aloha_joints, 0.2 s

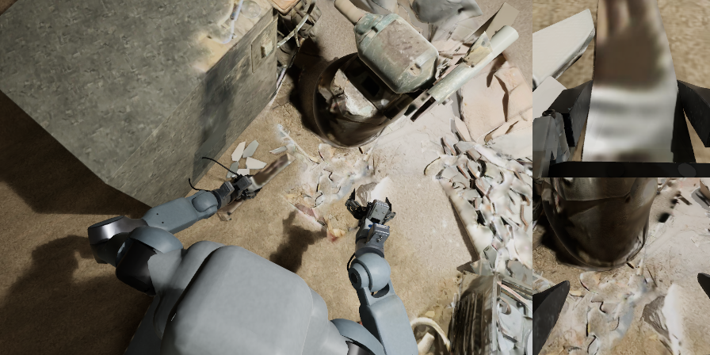R joints -86 38 19 137 59 -31 38, 420 -213 373, 81 12 -57, 15 -99 0, 101. L joints 74 -53 9 -79 -29 -1 0, 362 169 10, 64 -38 -67, -49 -87 3, 66. Camera 115 6 1428, 20 9 -98, 42 -91 0
[1.289, -0.919, 0.153, -1.373, -0.505, -0.010, -0.003, 0.65, -1.500, 0.662, 0.335, 2.396, 1.031, -0.543, 0.662, 1.00]

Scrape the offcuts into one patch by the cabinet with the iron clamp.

[1.283, -0.921, 0.146, -1.384, -0.505, -0.028, -0.008, 0.25, -1.500, 0.662, 0.335, 2.396, 1.031, -0.543, 0.662, 1.00]
